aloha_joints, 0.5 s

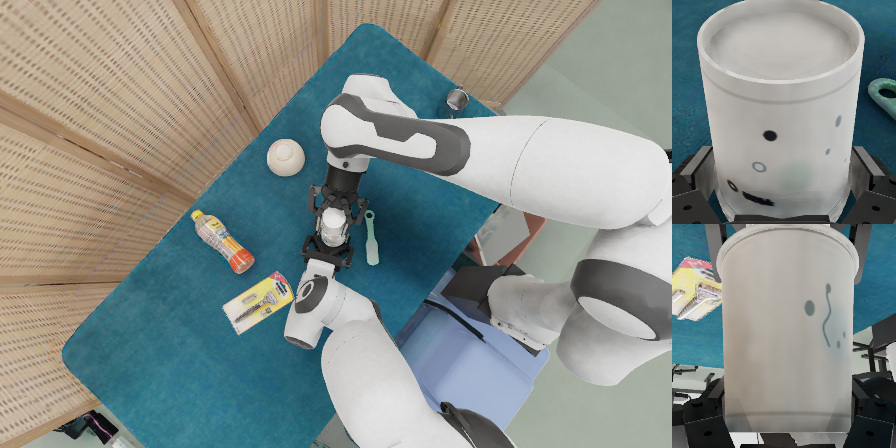R joints 7 22 -4 -110 50 98 -2, 514 -45 204, -35 73 -58, -90 -44 -1, 53. L joints -31 31 9 -129 -124 133 111, 514 -50 28, 36 -75 -55, -90 -43 1, 73. Camera 440 24 938, 10 -11 -99, -75 -66 0
[-0.540, 0.539, 0.160, -2.256, -2.166, 2.329, 1.929, 0.86, 0.119, 0.381, -0.078, -1.923, 0.880, 1.705, -0.039, 0.62]

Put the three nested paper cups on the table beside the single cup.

[-0.409, 0.316, 0.265, -2.632, -2.034, 2.165, 2.093, 0.86, 0.151, 0.554, -0.029, -1.827, 0.942, 1.803, -0.047, 0.62]
